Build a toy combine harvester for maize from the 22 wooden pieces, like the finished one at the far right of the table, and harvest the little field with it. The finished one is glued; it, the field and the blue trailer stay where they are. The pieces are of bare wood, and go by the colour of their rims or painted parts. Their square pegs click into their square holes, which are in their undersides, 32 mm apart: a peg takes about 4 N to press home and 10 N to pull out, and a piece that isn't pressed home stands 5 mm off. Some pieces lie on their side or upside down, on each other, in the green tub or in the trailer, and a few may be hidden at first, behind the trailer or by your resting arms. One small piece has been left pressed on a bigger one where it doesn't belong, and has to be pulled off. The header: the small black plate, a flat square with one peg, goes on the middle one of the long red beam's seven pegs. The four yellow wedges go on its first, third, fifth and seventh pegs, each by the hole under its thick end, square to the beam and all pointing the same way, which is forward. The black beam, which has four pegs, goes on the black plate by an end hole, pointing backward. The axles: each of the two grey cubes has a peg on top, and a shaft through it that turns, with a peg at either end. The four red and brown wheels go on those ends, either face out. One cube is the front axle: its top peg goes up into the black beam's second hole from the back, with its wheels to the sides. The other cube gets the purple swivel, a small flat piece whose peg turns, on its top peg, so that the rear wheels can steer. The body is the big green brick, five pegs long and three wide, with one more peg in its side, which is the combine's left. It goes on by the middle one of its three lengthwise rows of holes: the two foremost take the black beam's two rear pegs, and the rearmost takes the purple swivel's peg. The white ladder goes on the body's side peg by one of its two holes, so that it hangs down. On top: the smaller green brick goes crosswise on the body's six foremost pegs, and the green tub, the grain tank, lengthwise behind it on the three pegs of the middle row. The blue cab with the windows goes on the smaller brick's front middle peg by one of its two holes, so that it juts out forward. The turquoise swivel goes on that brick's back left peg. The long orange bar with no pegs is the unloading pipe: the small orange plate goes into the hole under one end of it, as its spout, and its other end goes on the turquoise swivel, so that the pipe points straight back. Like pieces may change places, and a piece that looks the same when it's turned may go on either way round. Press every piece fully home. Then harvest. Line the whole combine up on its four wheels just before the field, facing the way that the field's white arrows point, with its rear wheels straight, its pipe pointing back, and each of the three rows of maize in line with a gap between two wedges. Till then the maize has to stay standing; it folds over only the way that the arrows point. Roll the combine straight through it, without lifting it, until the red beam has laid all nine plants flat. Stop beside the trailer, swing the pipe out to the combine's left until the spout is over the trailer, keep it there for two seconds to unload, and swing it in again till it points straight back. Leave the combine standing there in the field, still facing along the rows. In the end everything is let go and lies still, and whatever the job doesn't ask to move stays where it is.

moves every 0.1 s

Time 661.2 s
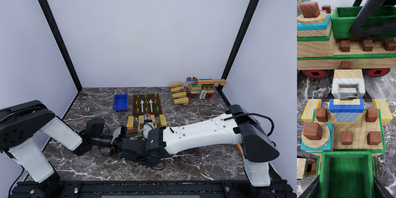C540 R495636341496564576600500506052 L476648341594534504504499400031

L502500504
L502499503
L502498503
hold
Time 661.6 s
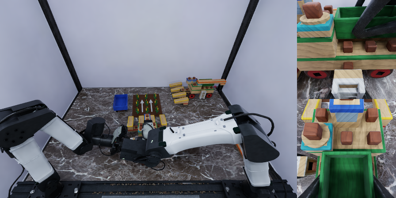C540 R495636341496564576600500506052 L477648342594534504505500400031

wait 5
L500501499
L501502499
L501501499
hold
